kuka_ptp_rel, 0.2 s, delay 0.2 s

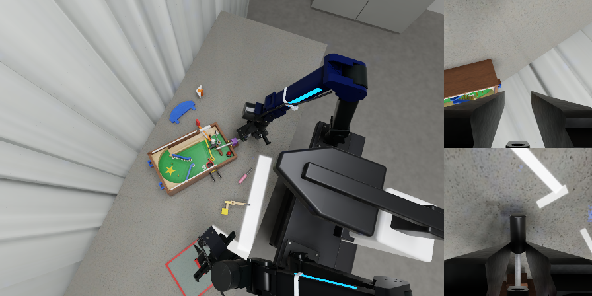R joints 11 108 48 -22 -2 -36, 297 -173 48, 10 10 -99, -74 67 0, 19. L joints 18 67 30 -2 14 46, 326 313 218, 77 0 -64, 36 82 44, 30. Camera 303 190 962, 11 -26 -96, -92 -39 0

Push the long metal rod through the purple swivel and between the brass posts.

R: PTP_REL {A1 0.43, A2 0.68, A3 0.95, A4 0.09, A5 -0.35, A6 0.17}
R: GRIP(15.9)
L: GRIP(29.8)
